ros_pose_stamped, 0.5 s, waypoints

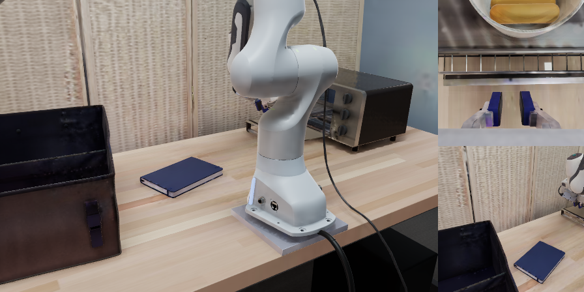R 439 -275 134, -1 -35 -94, -100 3 0, 21. Camera -722 610 549, 80 -48 -36, -52 -86 0
pose: {position: {x: 0.4387, y: -0.2748, z: 0.1336}, orientation: {x: 0.687, y: -0.705, z: 0.125, w: 0.128}}
gripper: {position: 0.0210}

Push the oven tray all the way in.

pose: {position: {x: 0.4357, y: -0.3125, z: 0.1134}, orientation: {x: 0.686, y: -0.703, z: 0.131, w: 0.135}}
gripper: {position: 0.0219}
